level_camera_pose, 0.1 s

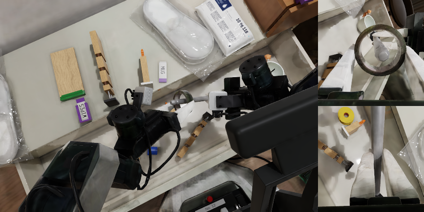R 147 689 153, -59 78 19, -6 -28 96, 14. L 59 640 125, 71 37 60, 59 -78 -20, 61. Camera 762, 0 98 19, 100 0 0
R537672288441578519494472596014 L515660281571537560559422480061

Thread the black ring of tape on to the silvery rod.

R536671289440577521494470595000 L515660281571537560559421480080
